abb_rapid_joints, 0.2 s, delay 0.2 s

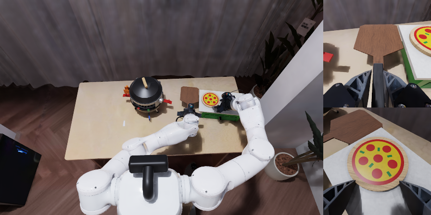R joints -25 -27 11 -54 48 17 51, 550 -414 113, 47 43 -77, 67 -75 0, 73. L joints 42 -110 -20 -56 -75 21 67, 517 -226 110, 75 -11 -65, -14 -99 0, 17. Camera -100 -43 1224, 50 -1 -87, -3 -100 -1
T_ROB_R: MoveAbsJ [-24.7,-27.3,11.4,-54.3,48.4,17.4,51.4], vmax, fine, tool0;
T_ROB_R: g_MoveTo 73.4;
T_ROB_L: MoveAbsJ [42.2,-109.8,-19.8,-56.0,-75.0,21.1,66.6], vmax, fine, tool0;
T_ROB_L: g_MoveTo 16.9;

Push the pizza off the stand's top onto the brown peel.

T_ROB_R: MoveAbsJ [-24.2,-30.2,11.9,-58.5,49.6,22.2,46.2], vmax, fine, tool0;
T_ROB_R: g_MoveTo 74.2;
T_ROB_L: MoveAbsJ [42.2,-109.7,-19.7,-56.0,-75.0,21.1,66.6], vmax, fine, tool0;
T_ROB_L: g_MoveTo 0.0;
